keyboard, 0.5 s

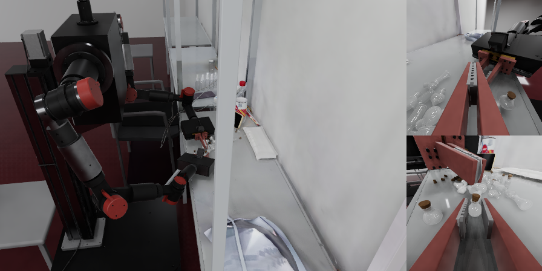R 12 828 1077, 32 27 91, 94 0 -33, 16. L 13 790 1095, 32 22 -92, -95 0 -33, 0. Camera 844, 0 56 83, 100 0 0

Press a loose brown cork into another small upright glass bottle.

R> x8 L> d1 f7 w1
